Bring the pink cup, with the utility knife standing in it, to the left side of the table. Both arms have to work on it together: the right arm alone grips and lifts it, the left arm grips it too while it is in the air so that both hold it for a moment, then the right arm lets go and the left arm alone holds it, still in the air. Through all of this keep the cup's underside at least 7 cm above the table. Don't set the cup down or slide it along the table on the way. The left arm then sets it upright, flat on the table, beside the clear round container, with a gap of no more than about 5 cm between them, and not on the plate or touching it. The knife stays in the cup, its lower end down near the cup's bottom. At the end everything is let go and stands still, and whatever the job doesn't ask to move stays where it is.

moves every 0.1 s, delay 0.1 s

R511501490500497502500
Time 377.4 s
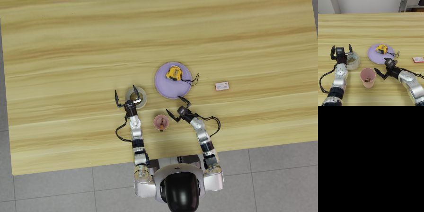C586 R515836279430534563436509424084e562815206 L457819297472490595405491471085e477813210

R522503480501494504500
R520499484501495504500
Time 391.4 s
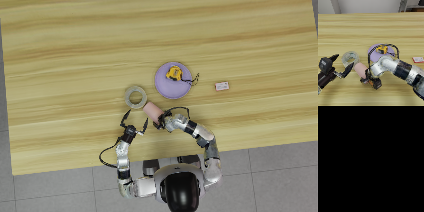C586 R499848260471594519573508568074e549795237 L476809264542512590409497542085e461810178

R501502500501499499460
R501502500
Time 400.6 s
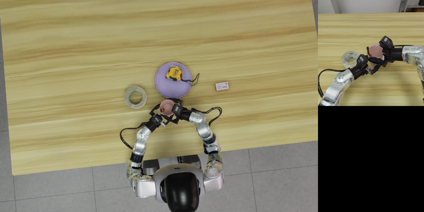C586 R504806272417544533460494408074e561806226 L512816272569511572428501569067e469815195

R500501500499500500510
R500501500500500500508
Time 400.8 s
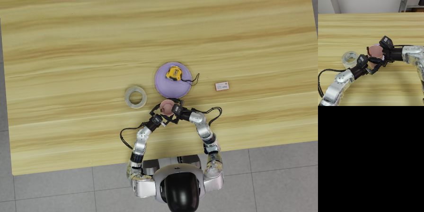C586 R504806272417544533460493409082e560806226 L512815272569510572428500569067e469815195

hold
hold
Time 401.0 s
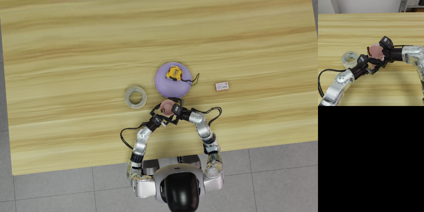C586 R504806272417544533460493409082e560806226 L512815272569510572428500569067e469815195

hold
R512494496
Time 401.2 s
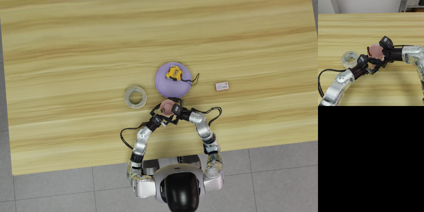C586 R504806272417544533460494409082e561806226 L512815272569510572428500569067e469815195

R524488491
R532482486 L487500498500497500490
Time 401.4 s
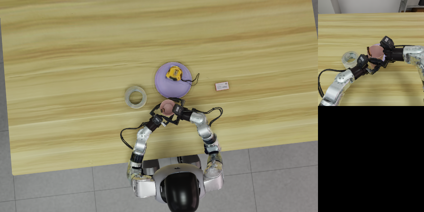C586 R508805271417544534460495408082e563805226 L512815272569510572428500569067e469815195

R533481485 L475501495500495500490
R526485488 L475499495500495499490
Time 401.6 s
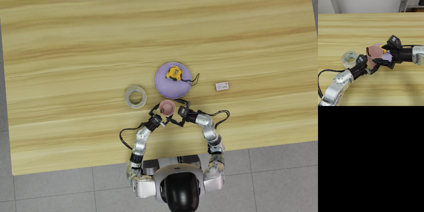C586 R513801268417544534460495408082e567805225 L508816271566512574425500567067e468815193

R522487490 L472496495501492499490
R520489491 L466496493501488499490
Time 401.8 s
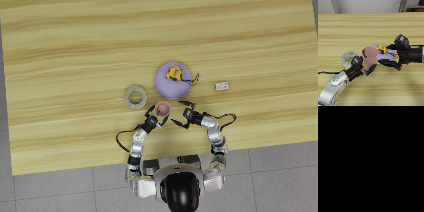C586 R517799266417544533461495408082e570804225 L503816271564511576423500564067e466814190

R520490492 L464497493501487499490
R516492494 L462495494501484499490
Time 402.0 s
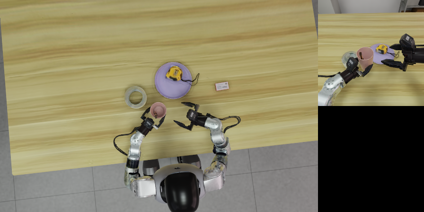C586 R521797265417544533461495408082e572803224 L497816269557512581418501558067e466814186

R513493495 L460496494501482499490
R510496497 L468497494501486500490
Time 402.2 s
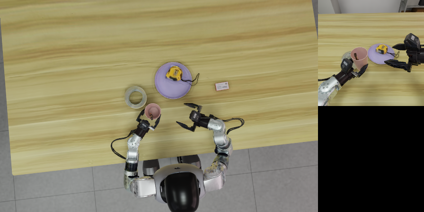C586 R523796264416544533461495408082e574802224 L490816268548511587413501549067e466814183

R506499499 L468497495501485500490
R503500500 L464497494501483500490
